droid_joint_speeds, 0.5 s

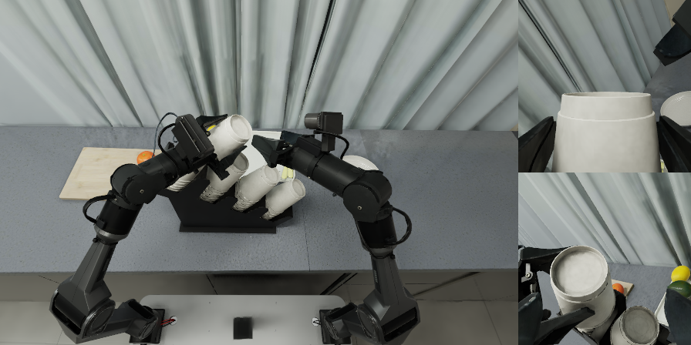R joints 25 82 -121 25 55 15, 284 -62 467, 69 70 -20, 55 -68 -48, 83. L joints -32 83 -111 -22 41 47, 310 23 448, 68 -72 -12, -67 -56 -48, 68. Camera -82 -27 883, 56 -2 -83, 1 -100 3

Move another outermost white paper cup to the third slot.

[0.00, 0.00, 0.01, 0.00, -0.01, 0.01, 0.21, -0.17, -0.01, 0.14, 0.17, -0.15, -0.07, 0.40]
